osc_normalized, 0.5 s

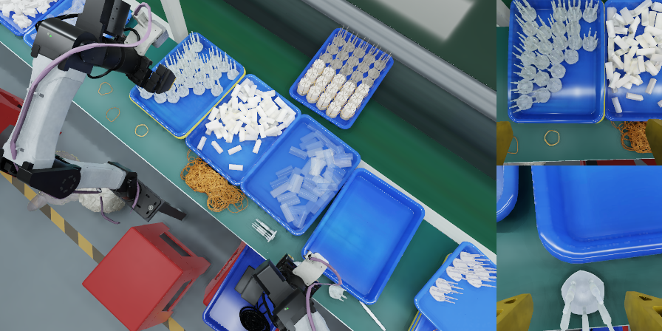R 137 -145 56, 50 -3 -87, -5 -100 0, 63. L 277 440 313, 48 -2 -88, -1 -100 1, 94. Camera 92 3 947, 21 16 -96, 62 -78 0

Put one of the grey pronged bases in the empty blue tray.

[-0.001, -0.002, -0.002, 0.000, 0.000, 0.000, -0.32, 0.000, 0.000, 0.000, 0.000, 0.000, 0.000, -1.00]
